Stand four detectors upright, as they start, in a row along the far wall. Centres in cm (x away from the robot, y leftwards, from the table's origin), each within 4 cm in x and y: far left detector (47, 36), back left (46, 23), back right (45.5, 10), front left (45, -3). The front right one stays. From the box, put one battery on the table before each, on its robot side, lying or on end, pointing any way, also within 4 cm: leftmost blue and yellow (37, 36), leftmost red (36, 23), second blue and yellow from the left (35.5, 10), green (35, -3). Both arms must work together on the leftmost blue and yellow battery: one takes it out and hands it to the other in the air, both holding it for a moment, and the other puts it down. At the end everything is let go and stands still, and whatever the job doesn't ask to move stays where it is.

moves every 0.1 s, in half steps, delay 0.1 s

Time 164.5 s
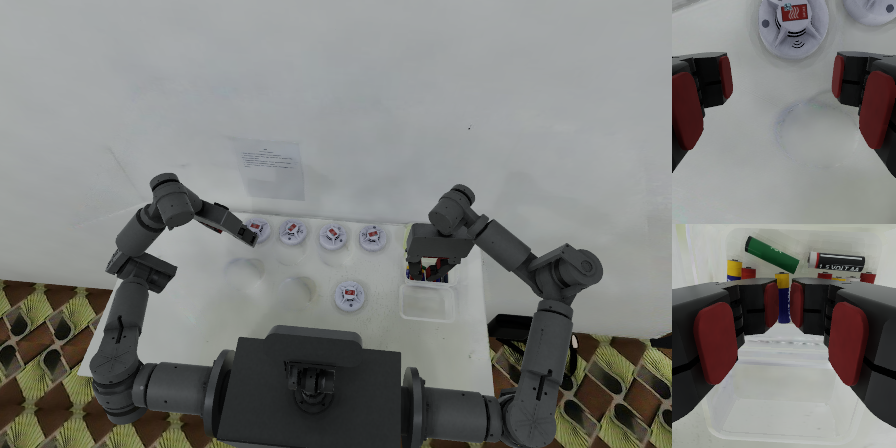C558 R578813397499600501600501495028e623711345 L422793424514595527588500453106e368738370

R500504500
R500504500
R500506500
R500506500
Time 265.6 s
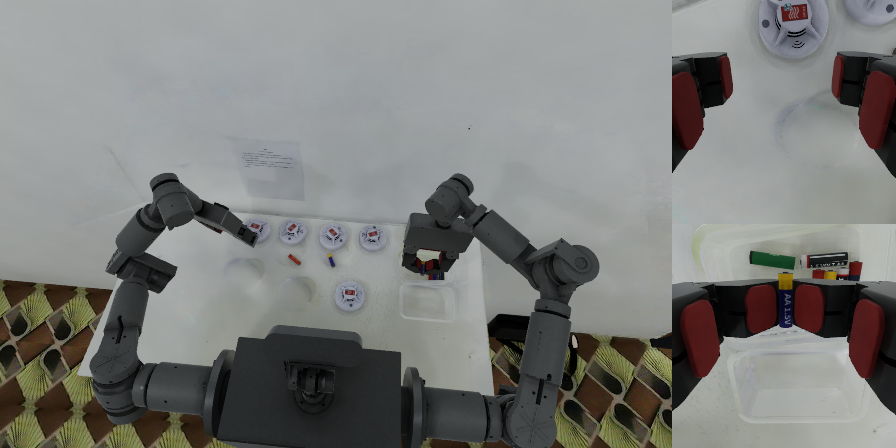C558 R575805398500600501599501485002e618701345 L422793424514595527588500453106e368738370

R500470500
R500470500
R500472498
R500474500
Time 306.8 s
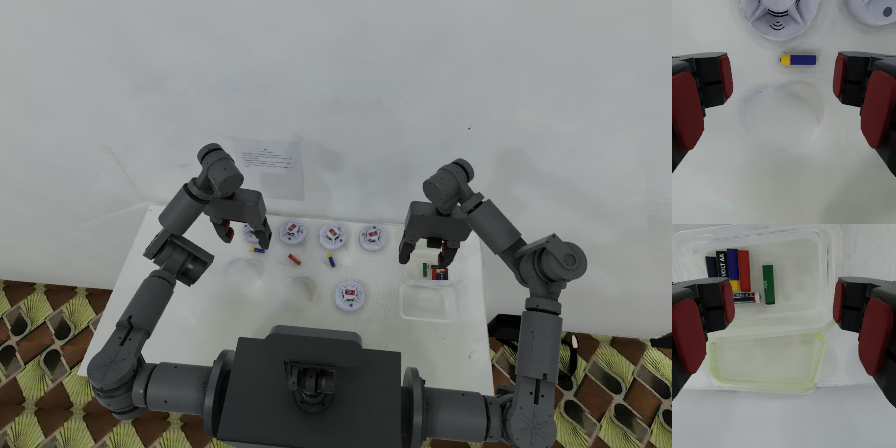C558 R575799404499600500401499513106e611700347 L432795420501600507597501477106e395728375

R506498499500504500500
R504498500
R506500501500504500500
R506500501
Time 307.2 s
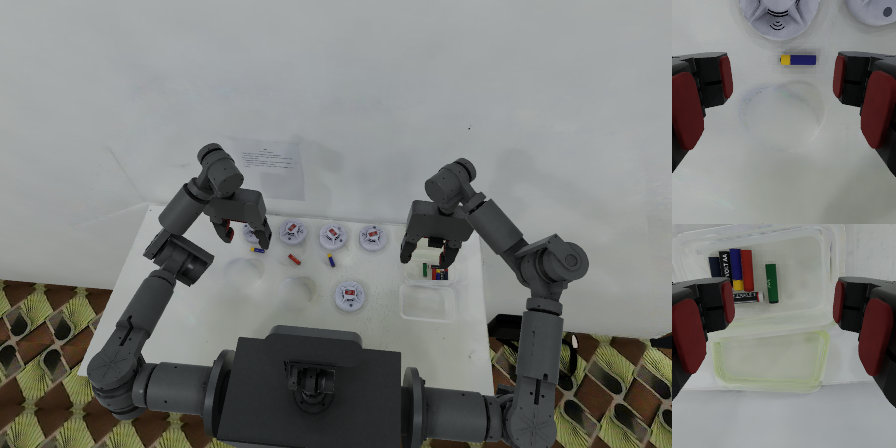C558 R576799404499600500401499515106e611700346 L432795420501600507597501477106e395728375

R504500502500504500500
R504500500
R506498499500504500500
R506498501
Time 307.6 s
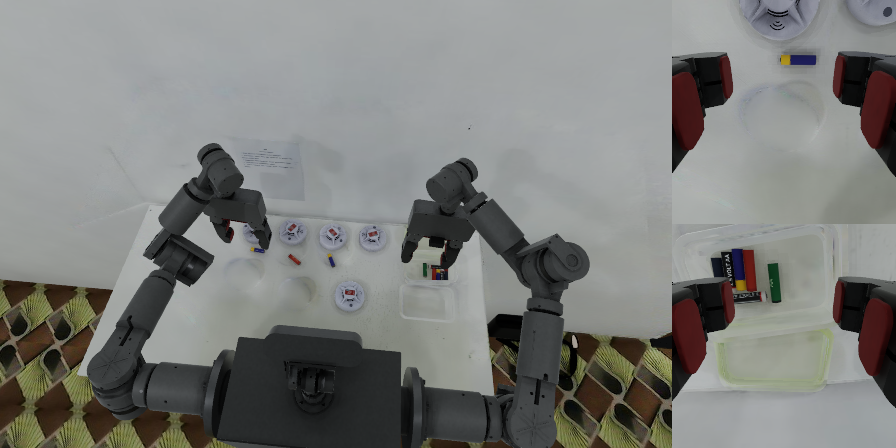C558 R577799404499600500402499518106e612700346 L432795420501600507597501477106e395728375

R504500502
hold
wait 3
R490498497501498506500
R478498496501496514500
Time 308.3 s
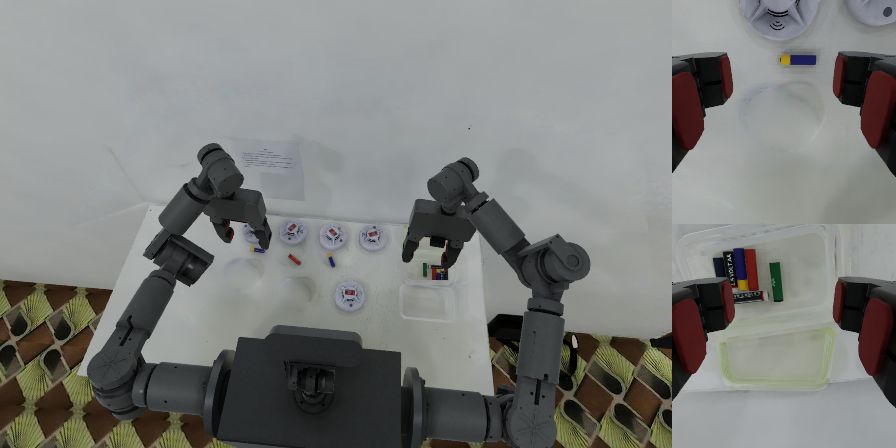C558 R578798404498600500402499518106e613700346 L432795420501600507597501477106e395728375

R473498494504494516500
R476498496503494514500
R476498496502494516500
R474498496502492518500
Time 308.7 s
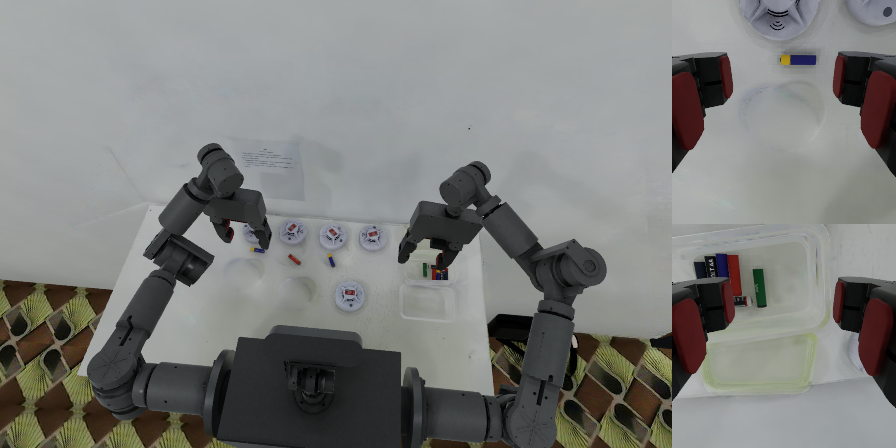C558 R573798403488599501402488514106e620701344 L432795420501600507597501477106e395728375

R471500495502492518500
R474500496504494516500
R484512498503496510500
R492522499
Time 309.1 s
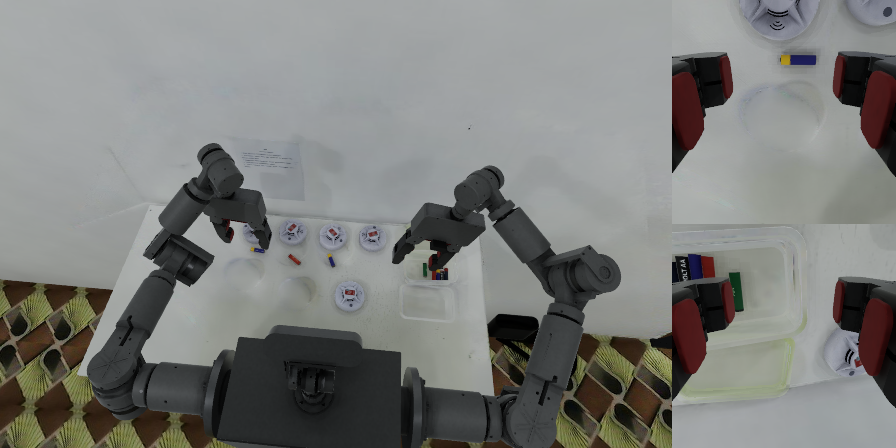C558 R568798402477597502403477509106e627704342 L432795420501600507597501477106e395728375

R492526499500498504500
R494526499
R498526500
R498526500
